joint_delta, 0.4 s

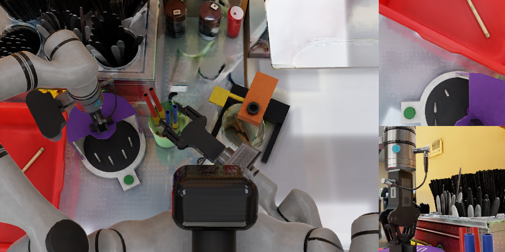R joints -15 124 -131 -83 -36 -29 35, 320 73 175, 66 75 0, 75 -66 -3, 45. L joints -75 -50 159 99 74 66 -353, 305 231 179, 0 0 -100, 90 43 0, 12. Camera -62 38 1220, 33 0 -95, -1 -100 0

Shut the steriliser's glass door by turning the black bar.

R439432490440508468507501 L520499471510519512835488
